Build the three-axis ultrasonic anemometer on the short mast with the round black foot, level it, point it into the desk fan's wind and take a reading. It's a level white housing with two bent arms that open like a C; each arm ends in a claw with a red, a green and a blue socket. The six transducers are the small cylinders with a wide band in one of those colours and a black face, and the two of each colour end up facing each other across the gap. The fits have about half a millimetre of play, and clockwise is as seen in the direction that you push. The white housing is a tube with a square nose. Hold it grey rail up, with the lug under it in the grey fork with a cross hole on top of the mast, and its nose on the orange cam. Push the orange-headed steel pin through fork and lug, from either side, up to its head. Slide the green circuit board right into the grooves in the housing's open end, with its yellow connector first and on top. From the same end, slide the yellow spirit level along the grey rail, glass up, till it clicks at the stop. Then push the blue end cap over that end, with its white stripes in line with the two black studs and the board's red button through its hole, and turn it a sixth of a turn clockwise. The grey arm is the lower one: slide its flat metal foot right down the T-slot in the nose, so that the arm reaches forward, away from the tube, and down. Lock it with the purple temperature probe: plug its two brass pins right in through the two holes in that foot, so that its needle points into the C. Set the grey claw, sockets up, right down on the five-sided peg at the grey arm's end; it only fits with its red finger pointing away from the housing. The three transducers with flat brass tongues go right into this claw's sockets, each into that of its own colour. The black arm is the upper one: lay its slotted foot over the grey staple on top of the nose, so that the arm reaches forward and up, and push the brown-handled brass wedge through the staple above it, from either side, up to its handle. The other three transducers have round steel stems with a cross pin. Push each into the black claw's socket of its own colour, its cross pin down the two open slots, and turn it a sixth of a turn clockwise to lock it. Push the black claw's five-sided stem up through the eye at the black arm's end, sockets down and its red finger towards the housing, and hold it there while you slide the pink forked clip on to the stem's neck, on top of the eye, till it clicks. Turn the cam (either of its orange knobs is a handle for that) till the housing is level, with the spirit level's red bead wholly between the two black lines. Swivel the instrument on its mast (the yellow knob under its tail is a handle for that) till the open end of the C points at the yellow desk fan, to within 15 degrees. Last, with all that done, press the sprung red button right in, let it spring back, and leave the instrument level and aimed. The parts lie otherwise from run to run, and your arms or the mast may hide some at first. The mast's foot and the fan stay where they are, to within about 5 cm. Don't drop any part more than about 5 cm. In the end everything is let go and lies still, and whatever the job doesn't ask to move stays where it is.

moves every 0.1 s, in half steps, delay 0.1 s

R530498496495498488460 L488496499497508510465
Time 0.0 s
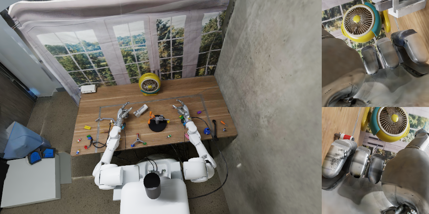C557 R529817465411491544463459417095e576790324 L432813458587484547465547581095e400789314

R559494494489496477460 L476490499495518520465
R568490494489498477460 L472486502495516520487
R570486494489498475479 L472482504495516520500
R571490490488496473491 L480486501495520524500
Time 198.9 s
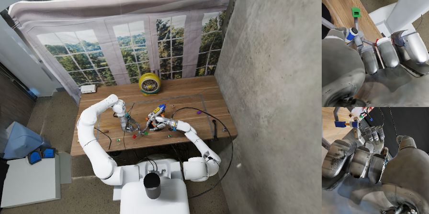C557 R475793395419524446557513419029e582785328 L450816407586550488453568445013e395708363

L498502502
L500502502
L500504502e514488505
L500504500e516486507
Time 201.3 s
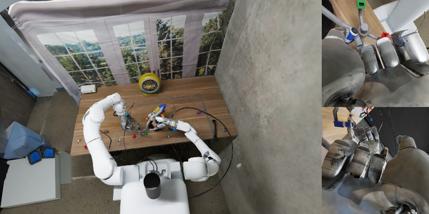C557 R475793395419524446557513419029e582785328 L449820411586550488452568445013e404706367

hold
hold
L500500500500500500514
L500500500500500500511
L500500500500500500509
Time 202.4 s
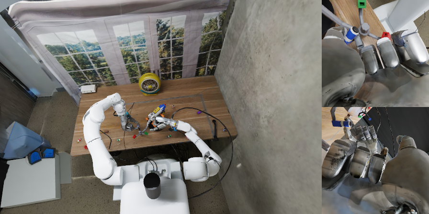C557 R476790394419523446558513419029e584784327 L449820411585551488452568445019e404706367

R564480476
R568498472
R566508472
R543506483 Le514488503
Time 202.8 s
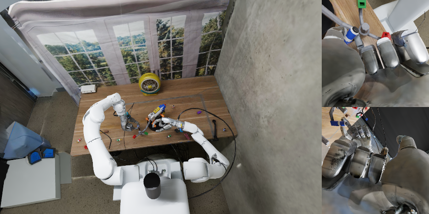C557 R488786389419523446557513419029e593779321 L449820411585551488452568445019e404706367

R531514488 Le516488503
R529518488 L494502500
R529522492 L498500500
R524520493
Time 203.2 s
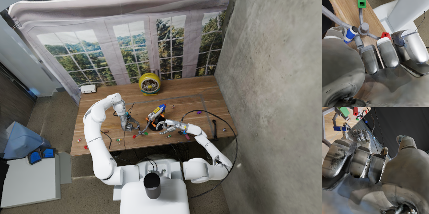C557 R494789385419523446558513419029e596777318 L449820411585551488452568445020e406705368

R520514495
R518512497
R516510499 Le514490503
R516510497 Le516490503
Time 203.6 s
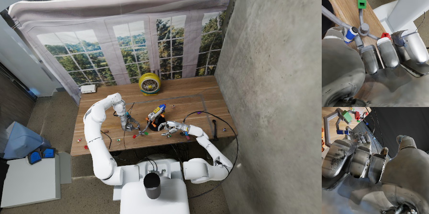C557 R497791384419523446558513419029e596777317 L449819411586550488453568444020e406705368

R516510497 L496502500
R514510497
R510506501
R506502502
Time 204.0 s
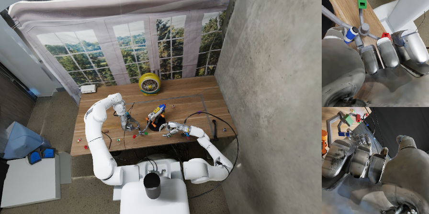C557 R499793383419523446557513419029e596777316 L449820411585551488452568445020e407704368

R504500502
R504500502
R504500502
hold
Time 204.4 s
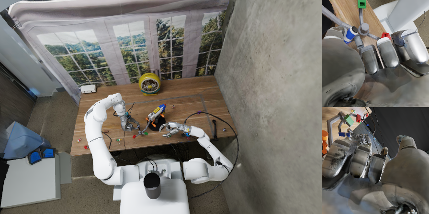C557 R500793383419523446557513419029e596777316 L449820411585551488452568445020e408704368

hold
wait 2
L470482504
L439464508
L453444511500498498507
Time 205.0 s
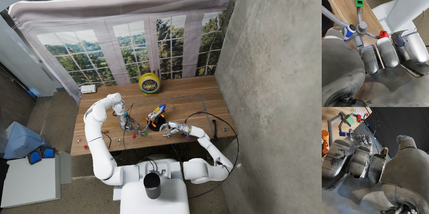C557 R500793383419523446557513419029e596777316 L445818411585551487451568445020e407703367

L489434509502498498507
L506430506
L498432504
L496460502e514468497
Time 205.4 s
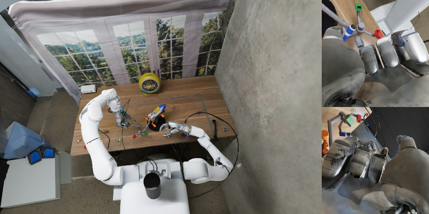C557 R500793383419523446557513419029e596777316 L442806412586550488452568445025e404697365

L498484502e514484501
L496500498
L496502498
hold
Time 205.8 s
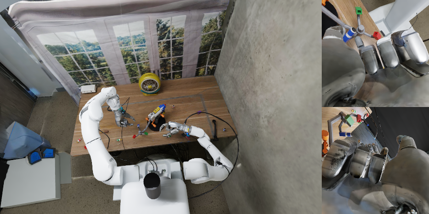C557 R500793383419523446557513419029e596777316 L442803412586551488452568445025e406694365

hold
L502502504e498506502
L509508513504502496500e496512502
L524516526511504491500e490520503
L536524540517504487500e486530503
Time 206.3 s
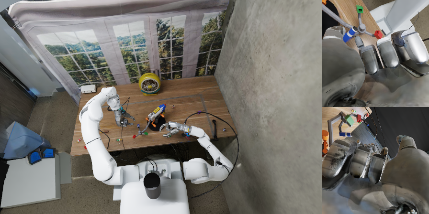C557 R500793383419523446557513419029e596777316 L442804414586550489452570447025e405695365

L549526553521506483500e482538503
L556522568525506480500e478548503
L563512582532506476500e474552500
L562498600540504472500e468554496
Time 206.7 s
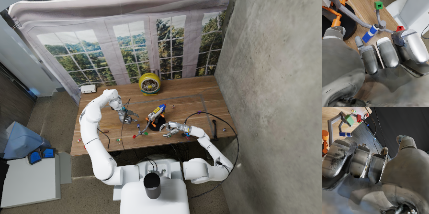C557 R500793383419523446557513419029e596777316 L450808427590543492457582463025e401702365

L557482612544502471500e464556492
L545462619548502471500e461560488
L526440626554500473500e459560481
L502418630558496473500e455556475
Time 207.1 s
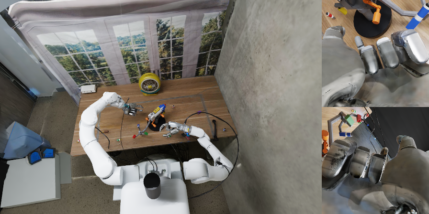C557 R500793383419523446557513419029e596777316 L457804450596529501471595494025e394712363

L474400625560494476500e456554471
L445386615561494482500e454550467
L422376601561494488500e454546463
L405370582561492492500e456540459
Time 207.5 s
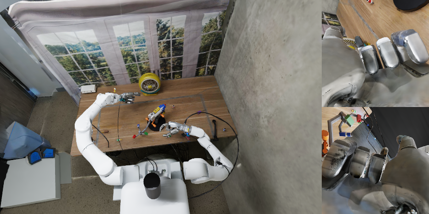C557 R500793383419523446557513419029e596777316 L450784474598515512481592535025e386722357

L390372561558492498500e457534455
L381382539554492503500e459530455
L386388523550494507500e465524458
L395402508543494511500e468518460
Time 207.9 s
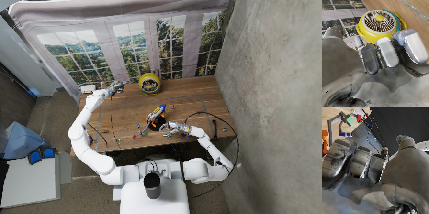C557 R500793383419523446557513419029e596777316 L429760486597510521478570568025e378728350

L410416499535494512500e474514464
L426434492527496512500e480510471
L448450491522498507500e485506479
L468472492512500505500e491504487
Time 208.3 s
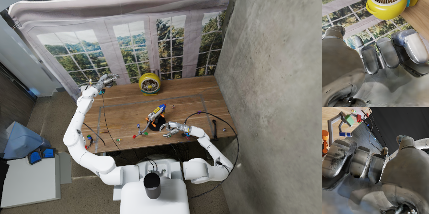C557 R500793383419523446557513419029e596777316 L413744486596513527471550581025e374730344

L486492495e496502494
L494500498
hold
hold
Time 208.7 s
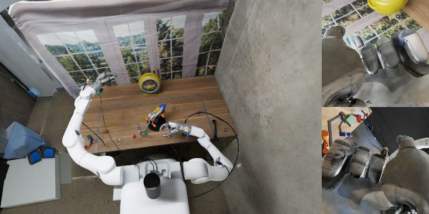C557 R500793383419523446557513419029e596777316 L410742485595514527470547583025e373730342

hold
hold
L502504498e500504498
L510516497500502502500e500510498
L525532491500504504500e502518498
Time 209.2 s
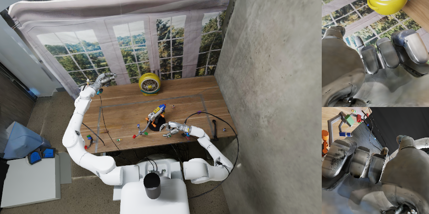C557 R500793383419523446557513419029e596777316 L410742485595514527470547583025e373731342

L539550484500508508500e502528496
L551564477501512510500e504538494
L558574469501514510500e505546490
L564586462501514512500e505554484
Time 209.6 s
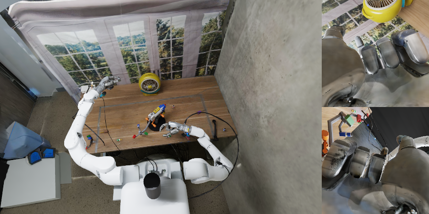C557 R500793383419523446557513419029e596777316 L417752482595521521471544585025e373737341

L567594452503514512500e505560478
L568598444503516512500e506566470
L562602436503516514500e506570464
L556600429505514514500e507572456
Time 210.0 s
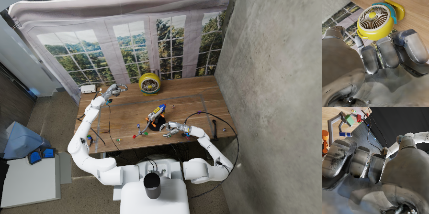C557 R500793383419523446557513419029e596777316 L429770472594531512476539589025e374748336

L547598423507512516500e505572446
L537600418509512517500e506570436
L525596413509510519500e506568428
L512594409507508520500e507562418
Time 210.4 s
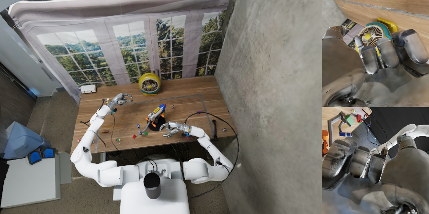C557 R500793383419523446557513419029e596777316 L437789458590544507479530593025e375761326

L498588406509506521500e505556410
L484584405509504523500e506548404
L472584402506500526500e506540398
L460580401506500528500e504530394
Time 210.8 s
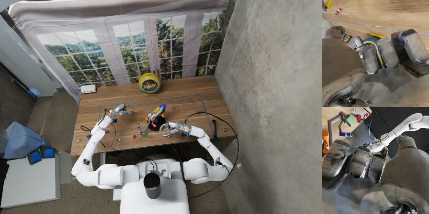C557 R500793383419523446557513419029e596777316 L436807440580559506478519596025e376771309

L450574401506500530500e504520394
L440570402504498532500e504510396
L434562402502498534500e504500398
L430556404500498534500e504492402
